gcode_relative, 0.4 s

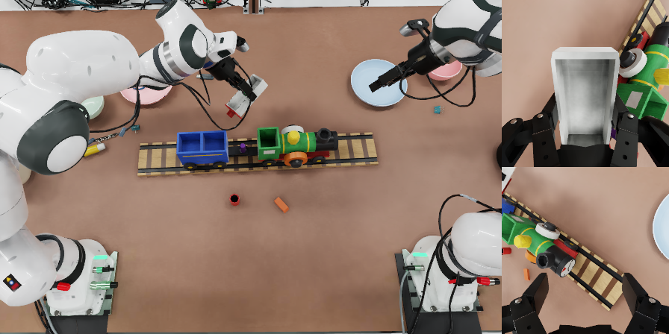R 452 -341 244, 2 51 -86, 51 -75 -43, 83. L 499 29 141, -14 -54 -83, -72 -52 46, 61. Camera -94 16 1035, 36 1 -93, -1 -100 -1

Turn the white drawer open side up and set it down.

T1 G91 G1 X0.1 Y-4.0 Z-0.4 A-0.7 B0.1 C0.0 S83.0
T2 G91 G1 X2.7 Y-6.1 Z-14.0 A8.7 B-2.4 C-1.5 S21.1
